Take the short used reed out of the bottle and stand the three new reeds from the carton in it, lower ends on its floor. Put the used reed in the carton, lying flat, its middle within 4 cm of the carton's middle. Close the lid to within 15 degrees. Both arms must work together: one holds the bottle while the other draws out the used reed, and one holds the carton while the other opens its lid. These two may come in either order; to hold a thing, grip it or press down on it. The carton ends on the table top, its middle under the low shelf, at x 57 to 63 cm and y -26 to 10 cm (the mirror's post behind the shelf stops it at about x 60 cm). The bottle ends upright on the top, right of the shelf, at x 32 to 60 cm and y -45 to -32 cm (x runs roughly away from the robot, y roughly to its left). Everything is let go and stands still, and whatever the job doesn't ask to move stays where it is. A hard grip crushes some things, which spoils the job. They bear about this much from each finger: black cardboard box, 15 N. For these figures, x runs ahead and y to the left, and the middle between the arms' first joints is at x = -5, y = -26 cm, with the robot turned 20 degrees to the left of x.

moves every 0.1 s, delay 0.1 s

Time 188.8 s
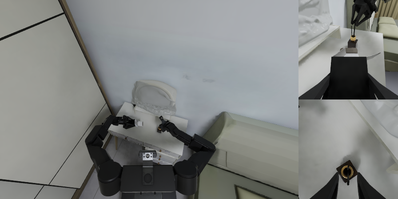C551 R526770381461577550579500561029e610731317 L460767386597522501501500400050e390722327

R498500502e497505500
R495482497502499500500e500501500
R492465492504498501500
R476466489511493503493
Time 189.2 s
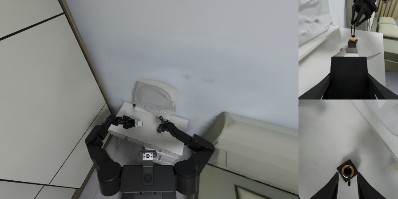C551 R525769380462578549579500562029e609732317 L460767386597522501501500400050e390722327

R466476490516491502493
R467489489511493502500
R462494485509491502494
R464495486512491501494
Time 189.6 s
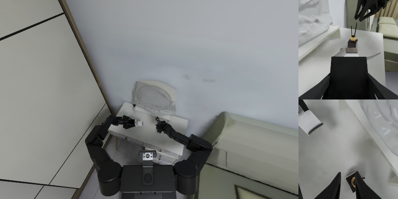C551 R515761378456568559574489567020e606734319 L460767386597522501501500400050e390722327

R467499485509492501500
R465501483508492502494e482519503
R464498485511492502494e480520503
R466500484508493502500
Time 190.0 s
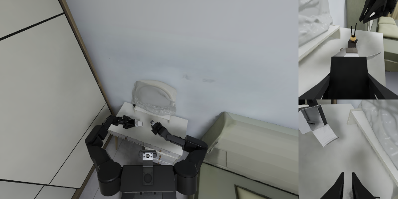C551 R502760376450556566568478570011e600739322 L460767386597522501501500400050e390722327

R467500485509492501500
R465498487512492501500
R469501487508493501500
R468510491505495500491
